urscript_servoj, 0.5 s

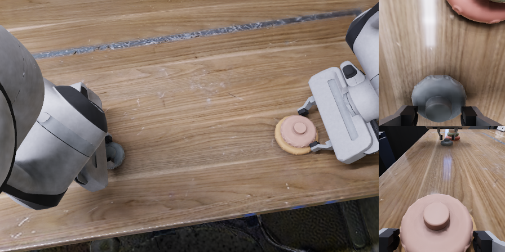R joints -5 33 -13 -129 64 119 -117, 444 -288 32, 0 74 -67, 100 0 0, 72. L joints -2 28 -10 -136 -55 159 -4, 466 139 33, 0 -37 -93, 100 0 0, 42. Camera 83 34 797, 47 -8 -88, -17 -99 0
servoj([-0.0920, 0.5824, -0.2270, -2.2505, 1.1209, 2.0702, -2.0405]) # right
rq_move(21) # right
servoj([-0.0393, 0.4915, -0.1758, -2.3657, -0.9522, 2.7782, -0.0675]) # left
rq_move(117) # left

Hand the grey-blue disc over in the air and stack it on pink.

servoj([-0.1005, 0.5485, -0.2518, -2.2543, 1.0813, 2.0417, -2.0209]) # right
rq_move(0) # right
servoj([-0.0416, 0.4835, -0.1728, -2.3701, -0.9468, 2.7729, -0.0743]) # left
rq_move(191) # left
